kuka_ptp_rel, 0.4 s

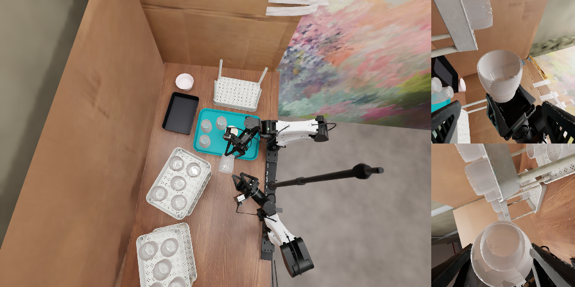R joints 5 50 37 -3 -49 99, 271 -98 309, 57 81 -16, -36 7 -93, 59. L joints -62 69 13 74 -24 -70, 217 -9 290, 77 -58 27, -33 0 95, 90. Camera 314 125 1310, 3 -27 -96, -99 -11 0

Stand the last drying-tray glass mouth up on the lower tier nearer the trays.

R: PTP_REL {A1 0.16, A2 0.10, A3 -0.01, A4 0.18, A5 0.18, A6 0.07}
R: GRIP(40.7)
L: GRIP(90.2)
